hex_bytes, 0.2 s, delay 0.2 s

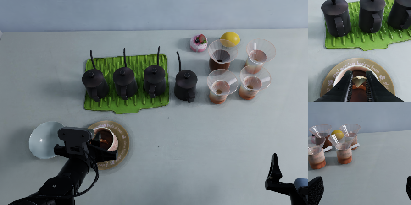R 332 692 165, 14 23 96, 99 0 -14, 100. L -201 711 249, 8 60 80, 99 1 -11, 17. Camera 862, -4 90 44, 100 4 0

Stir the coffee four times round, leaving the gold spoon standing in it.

8008008008008008000008507BC8608568147B5FFF
